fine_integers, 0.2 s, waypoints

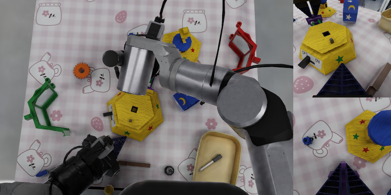R 481 8 22, 41 -12 -91, -29 -96 0, 11. L 246 82 24, 59 -63 -50, -73 -69 0, 0. Camera 162 15 968, 21 1 -98, 3 -100 0
48058,792,2212,29731,-4381,6635,1095,24623,8166,2375,22239,-9553,12825,0

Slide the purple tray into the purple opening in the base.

46561,1189,2104,29758,-4263,6577,0,24619,8162,2375,22247,-9535,12845,0
